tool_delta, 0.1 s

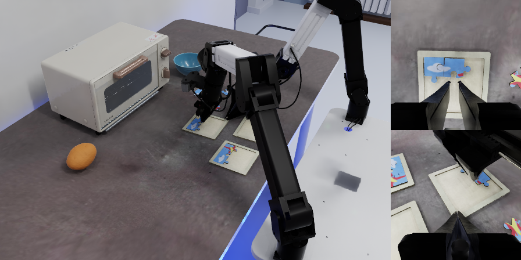R 108 743 1043, -69 57 -45, -54 0 84, 0. L 31 730 1022, -19 98 8, 43 1 90, 13. Camera 758, 0 61 80, 100 0 0

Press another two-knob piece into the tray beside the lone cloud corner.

R497501500500499501500 L499500503500500500499
